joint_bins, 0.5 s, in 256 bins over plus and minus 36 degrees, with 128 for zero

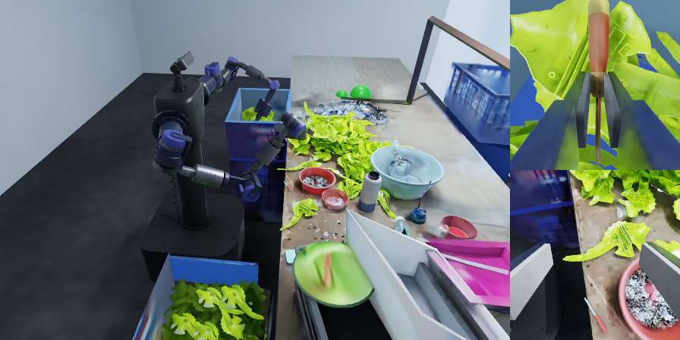R joints 156 -92 -92 -76 42 111 -35, 527 18 256, 12 66 -74, 98 -17 0, 67. L joints -1 -10 24 -98 -109 90 141, 257 698 12, -44 -25 -86, -49 87 0, 10. Camera 494 -1560 1135, -9 82 -56, 99 11 0

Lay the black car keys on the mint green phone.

128 128 128 128 128 128 128 192 126 126 122 127 128 135 126 73
